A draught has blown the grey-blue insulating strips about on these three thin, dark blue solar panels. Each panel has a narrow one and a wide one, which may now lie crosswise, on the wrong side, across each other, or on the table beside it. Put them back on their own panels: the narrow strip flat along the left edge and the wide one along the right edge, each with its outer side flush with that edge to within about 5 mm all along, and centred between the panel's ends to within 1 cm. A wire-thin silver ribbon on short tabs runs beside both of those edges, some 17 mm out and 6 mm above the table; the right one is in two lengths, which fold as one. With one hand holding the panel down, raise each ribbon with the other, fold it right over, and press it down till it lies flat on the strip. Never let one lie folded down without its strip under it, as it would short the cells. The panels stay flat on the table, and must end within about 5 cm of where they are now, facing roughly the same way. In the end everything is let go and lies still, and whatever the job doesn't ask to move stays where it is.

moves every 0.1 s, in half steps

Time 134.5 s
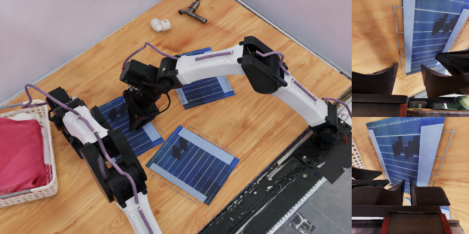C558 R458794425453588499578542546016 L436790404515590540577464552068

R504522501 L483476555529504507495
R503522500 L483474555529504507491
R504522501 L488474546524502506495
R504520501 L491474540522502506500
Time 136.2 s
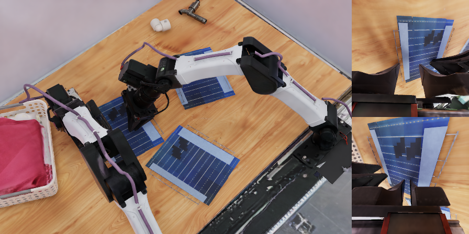C558 R457794425453588499578542547016 L433790412512585552579460546059

R511518497 L501486496
R511518497 L501486496
R511518497 L501486496
R511518497 L500486494
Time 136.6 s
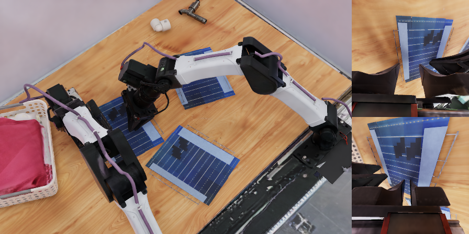C558 R457794425453588499578542547016 L433789412513584552579460546059

R511518497 L501488496
R510518498 L501492496
R511518499 L501498496
R510518498 L503506494
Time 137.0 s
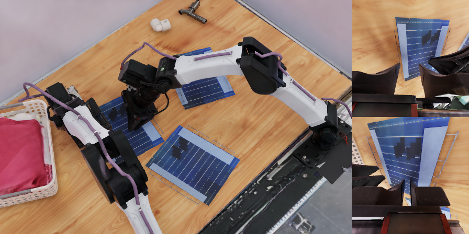C558 R457794425453588499578542547016 L434787412512584553580460545059

R511518497 L501506496
R511518497 L500506497
R511518497 L499506499
R511518499 L499504499
R511518499 L499504499
R513518498 L499504499
R511518497 L499504499
R511518497 L499504499
R511518497 L503506494494500497500
R511518497 L506510487491500498500
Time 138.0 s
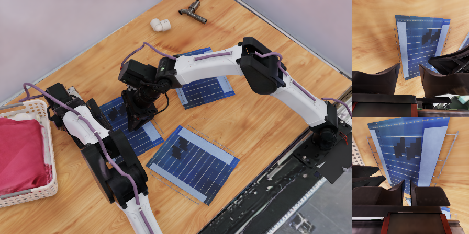C558 R457794425453588499578542547016 L434788411513585552579460546059

R511518497 L510512483488500495491
R511518497 L512514481487500494491
R511518499 L512516478487500494486
R511518497 L516518477487500491492
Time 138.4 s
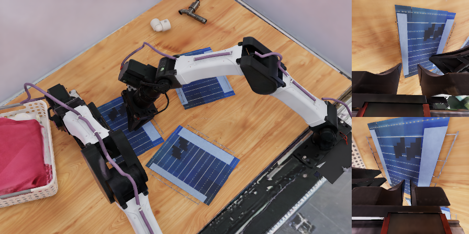C558 R457794425453588499578542547016 L435788409514587548578461548046

R511518497 L515520478487500491486
R511518497 L519524476485500489491
R511518499 L519528476484500488487
R511518499 L517532478485500487493
